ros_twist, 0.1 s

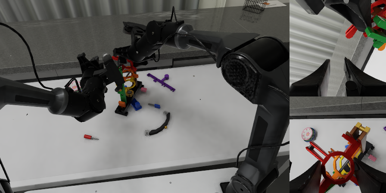R 414 -7 185, 44 46 -77, 27 -89 -37, 48. L 392 89 212, 99 -8 -7, -10 -32 -94, 24. Camera -172 -31 582, 72 -4 -70, -9 -99 -4

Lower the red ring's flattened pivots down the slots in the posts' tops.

right_twist: {linear: {x: 0.000, y: 0.001, z: 0.001}, angular: {x: -0.51, y: 0.21, z: 0.01}}
right_gripper: {position: 0.005}
left_twist: {linear: {x: 0.000, y: 0.000, z: 0.000}, angular: {x: 0.00, y: 0.00, z: 0.00}}
left_gripper: {position: 0.025}
